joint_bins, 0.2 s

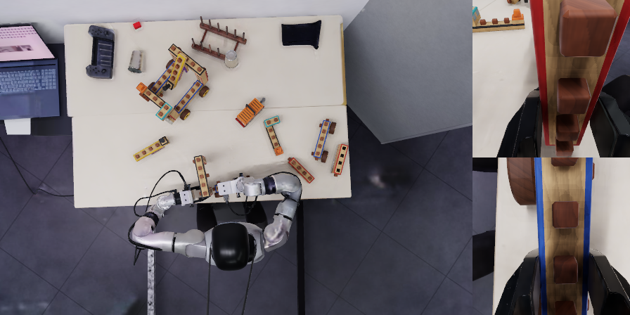R joints -79 -37 61 -32 66 83 14, 191 -14 60, -2 29 -96, 99 10 1, 31. L joints -45 92 -93 -11 -56 -47 -37, 175 99 95, 12 -96 -26, -99 -12 0, 31. Camera 240 -24 1505, 5 -1 -100, -9 -100 0

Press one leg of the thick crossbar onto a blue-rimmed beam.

128 128 128 128 130 128 127 0 128 128 128 128 128 128 128 0
